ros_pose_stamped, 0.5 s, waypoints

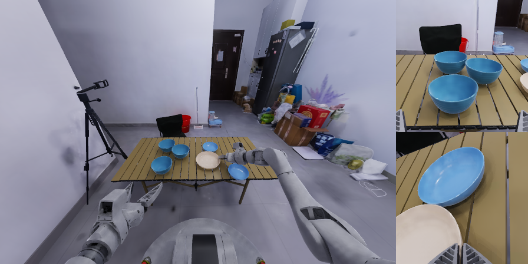R 672 -143 31, 63 47 -62, 20 -87 -45, 2. L 340 251 180, 93 -2 -36, -2 -100 2, 119. Base. Camera 37 25 629, 86 0 -50, 0 -100 0
right_pose: {position: {x: 0.6718, y: -0.1429, z: 0.0310}, orientation: {x: -0.900, y: -0.013, z: -0.352, w: 0.257}}
right_gripper: {position: 0.0024}
left_pose: {position: {x: 0.3403, y: 0.2509, z: 0.1799}, orientation: {x: 0.823, y: -0.003, z: 0.568, w: 0.012}}
left_gripper: {position: 0.1187}
base: {forward: 0.0000, left: 0.0000, turn_left: 0.000}

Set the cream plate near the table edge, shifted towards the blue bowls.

right_pose: {position: {x: 0.6731, y: -0.1414, z: 0.0579}, orientation: {x: -0.900, y: -0.015, z: -0.355, w: 0.253}}
right_gripper: {position: 0.0000}
left_pose: {position: {x: 0.3403, y: 0.2510, z: 0.1797}, orientation: {x: 0.823, y: -0.003, z: 0.567, w: 0.012}}
base: {forward: -0.0002, left: 0.0000, turn_left: 0.000}
